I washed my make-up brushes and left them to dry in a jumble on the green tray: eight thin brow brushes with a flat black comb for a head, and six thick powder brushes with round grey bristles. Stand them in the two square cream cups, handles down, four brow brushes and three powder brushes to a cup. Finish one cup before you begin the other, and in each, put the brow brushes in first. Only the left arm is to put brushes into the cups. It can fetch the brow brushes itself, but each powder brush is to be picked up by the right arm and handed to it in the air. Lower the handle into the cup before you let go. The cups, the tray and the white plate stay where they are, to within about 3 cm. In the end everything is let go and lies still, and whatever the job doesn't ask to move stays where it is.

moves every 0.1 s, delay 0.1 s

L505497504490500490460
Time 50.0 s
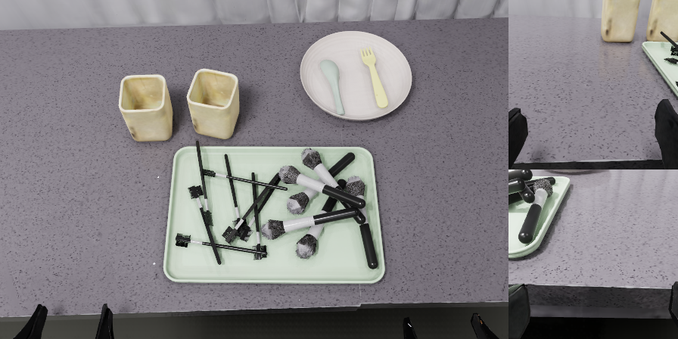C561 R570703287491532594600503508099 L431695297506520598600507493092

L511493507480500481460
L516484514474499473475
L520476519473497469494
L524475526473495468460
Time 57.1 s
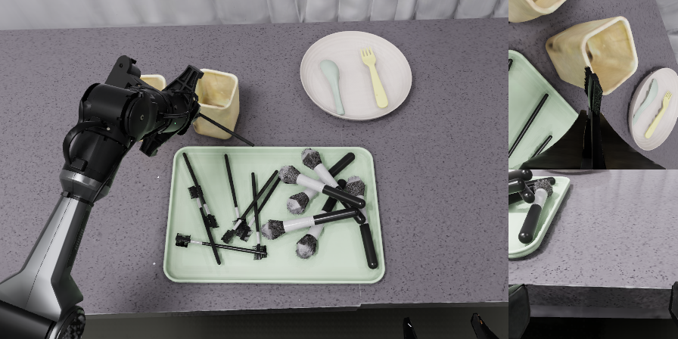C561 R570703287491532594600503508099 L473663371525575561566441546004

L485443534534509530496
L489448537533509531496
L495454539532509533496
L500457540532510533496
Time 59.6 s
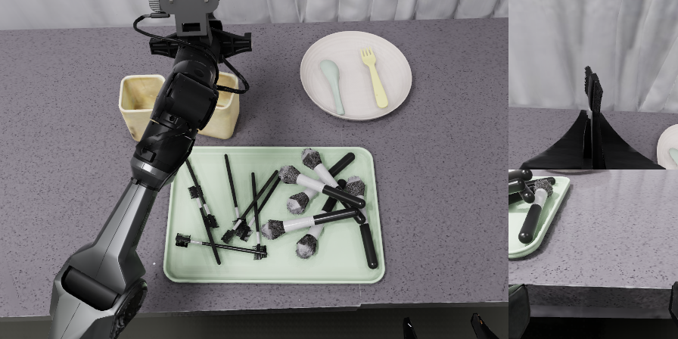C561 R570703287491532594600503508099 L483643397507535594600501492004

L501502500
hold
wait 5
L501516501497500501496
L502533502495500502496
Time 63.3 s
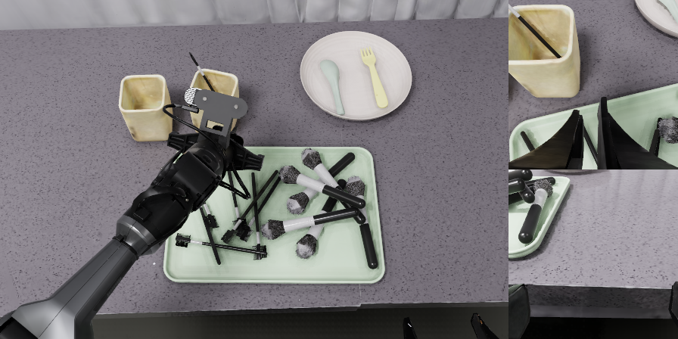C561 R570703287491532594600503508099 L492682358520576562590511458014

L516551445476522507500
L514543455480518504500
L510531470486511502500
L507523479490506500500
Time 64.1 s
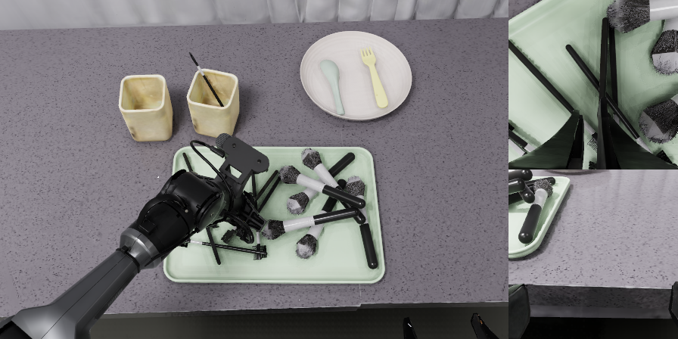C561 R570703287491532594600503508099 L496696342525589539576507436014

L504509492494500499500
L504509492495500499500
L504508494495500499500
L502508496497500500500
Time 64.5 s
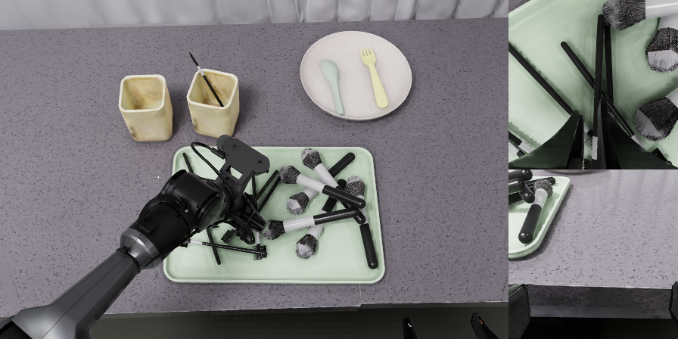C561 R570703287491532594600503508099 L497697341526589537577504436014

L501507497
L500504499
L500503499
L499502500
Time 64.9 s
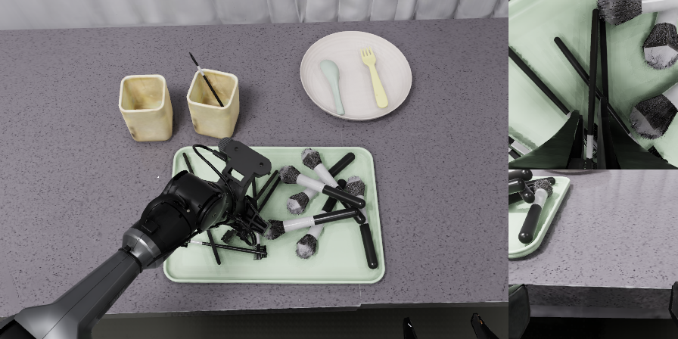C561 R570703287491532594600503508099 L497698340526590536576503436014

L499502500
hold
hold
hold
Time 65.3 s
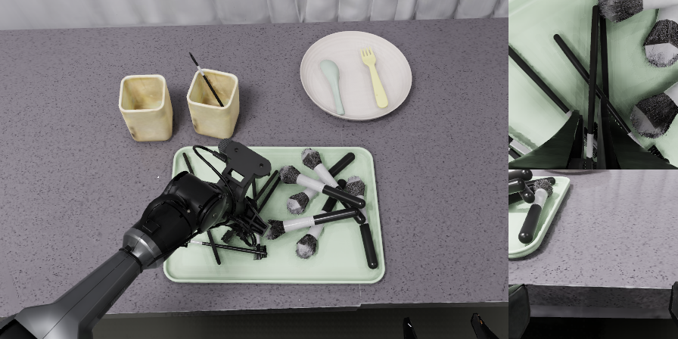C561 R570703287491532594600503508099 L497698340526590535576503436014

hold
L502511503
L503522505
L504522506
L504516506
L503506504
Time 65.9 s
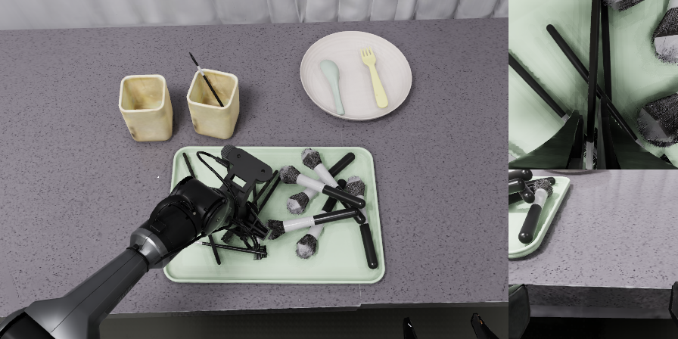C561 R570703287491532594600503508099 L497706341525591534576503435014

L502500503
L501498502
L501498502
L501498502
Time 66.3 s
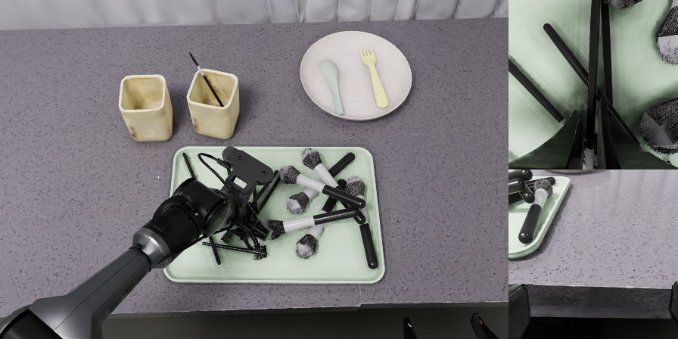C561 R570703287491532594600503508099 L497706341525591534576503435014

L501497503
L501497502
L501498501
L501498501
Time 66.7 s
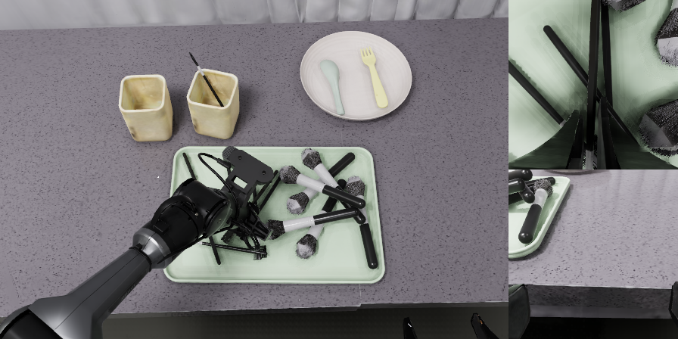C561 R570703287491532594600503508099 L498706341526590535576503435014

hold
L500499501500500500485
L500499501500500500485
hold
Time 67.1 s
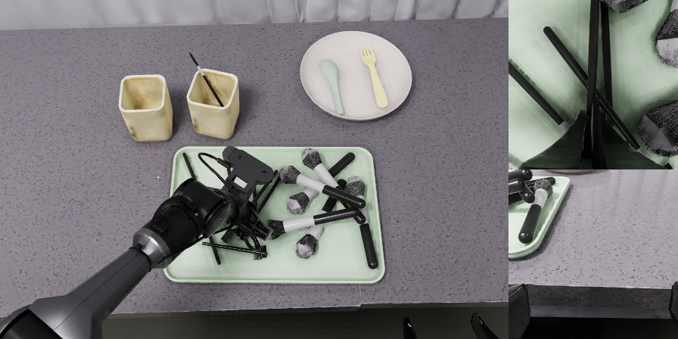C561 R570703287491532594600503508099 L498706341526590535576503435004

hold
hold
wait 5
L498494500
L497488500
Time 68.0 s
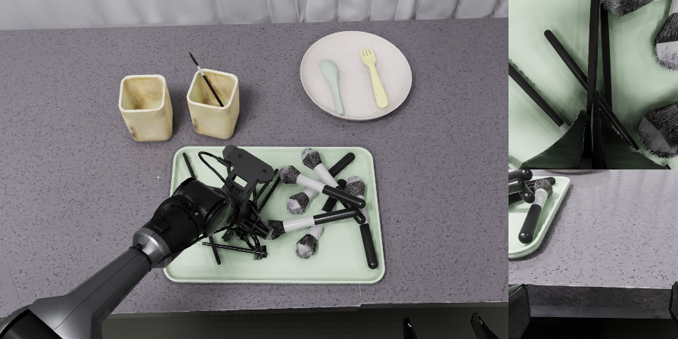C561 R570703287491532594600503508099 L498705342526590535576503435004

L493476499
L489466498
L486453509508508505496
L484445519516516511496
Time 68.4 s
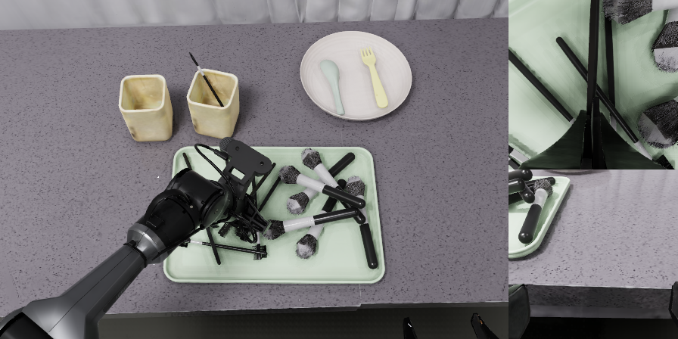C561 R570703287491532594600503508099 L496697343525590536575505434004

L482446527522522517496
L479449530524523521496
L478453531523523524496
L477455531523522525496
